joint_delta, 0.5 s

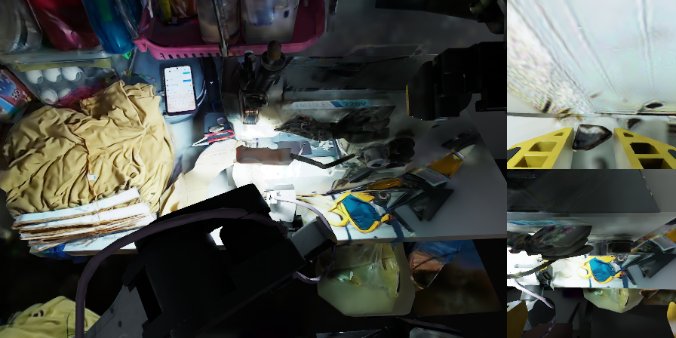R joints -12 77 98 -83 -6 -11, 277 -271 396, 48 0 -88, 1 -100 0, 94. L joints -63 136 55 28 -50 -45, 308 -83 15, 87 1 -50, 1 -100 0, 26. Camera 49 -2 649, 49 -5 -87, -6 -100 3

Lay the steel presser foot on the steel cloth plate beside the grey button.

L461511545435487459496
